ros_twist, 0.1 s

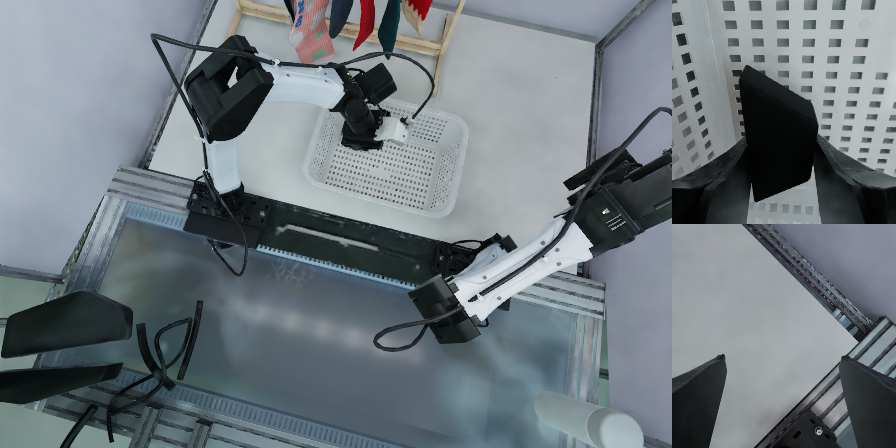R 132 -440 236, 56 -56 -61, -71 -71 0, 86. L 251 37 32, 9 -36 -93, -99 3 -11, 42. Camera -206 -3 874, 26 5 -96, 25 -97 1

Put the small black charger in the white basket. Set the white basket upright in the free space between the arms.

right_twist: {linear: {x: -0.203, y: -0.122, z: 0.044}, angular: {x: -0.26, y: -0.15, z: -1.17}}
right_gripper: {position: 0.087}
left_twist: {linear: {x: -0.003, y: -0.005, z: 0.005}, angular: {x: -0.01, y: -0.02, z: -0.01}}
left_gripper: {position: 0.000}
